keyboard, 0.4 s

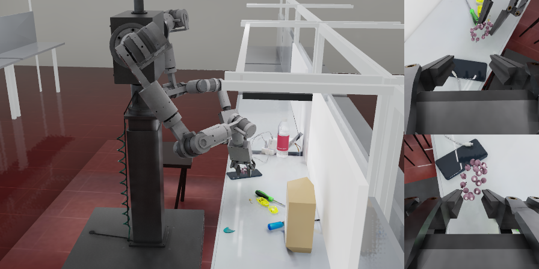R 189 855 1842, 18 87 46, 95 -3 -31, 35. L 178 807 1978, 27 82 -50, -90 3 -43, 65. Base. Camera 936, 0 34 94, 100 0 0

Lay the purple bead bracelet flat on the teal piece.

R> a24 f7 s86 j1 x6 L> a24 r4 w17 q8 z2 B 0 0 0.1
